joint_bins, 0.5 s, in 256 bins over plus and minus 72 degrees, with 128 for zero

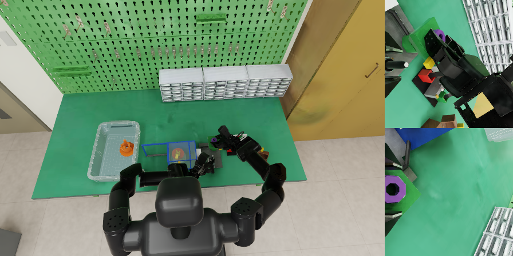R joints -46 -49 69 -72 -52 16 24, 593 -232 120, 53 56 -64, 73 -69 0, 55. L joints -57 14 -102 -90 75 5 41, 448 -185 147, 65 -59 -47, -67 -74 -1, 30. Camera -109 -39 1425, 53 -3 -85, -8 -100 -1

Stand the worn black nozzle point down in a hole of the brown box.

128 128 128 128 128 128 128 133 130 123 131 137 126 129 124 71
